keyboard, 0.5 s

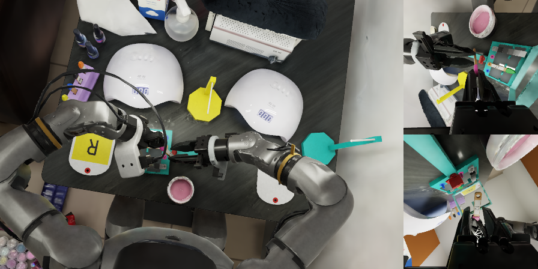R 23 763 58, -88 47 -3, -21 -45 -87, 22. L -7 745 76, 62 76 -18, -79 60 -13, 5. Camera 859, 11 99 13, 99 -11 0

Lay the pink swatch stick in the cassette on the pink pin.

R> a1 r1 x16 L> x3
